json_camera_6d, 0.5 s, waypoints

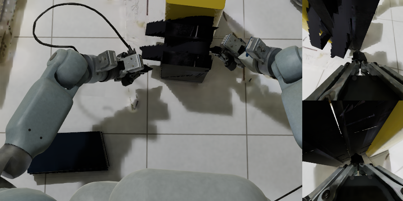R 173 -150 1408, -62 -21 76, 47 -87 14, 0. L -2 -91 1386, 69 -4 72, 23 96 -16, 0. Camera 1434, 0 -16 -99
{"right": {"position": [0.173, -0.150, 1.408], "rotation": [-0.632, -0.442, -0.637, 0.470, -0.871, 0.139], "gripper": 0.000}, "left": {"position": [-0.002, -0.091, 1.386], "rotation": [0.686, -0.272, -0.675, 0.226, 0.961, -0.158], "gripper": 0.000}}

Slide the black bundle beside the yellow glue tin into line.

{"right": {"position": [0.165, -0.150, 1.405], "rotation": [-0.628, -0.436, -0.645, 0.463, -0.875, 0.141], "gripper": 0.000}, "left": {"position": [-0.002, -0.091, 1.386], "rotation": [0.687, -0.273, -0.673, 0.227, 0.961, -0.158], "gripper": 0.000}}
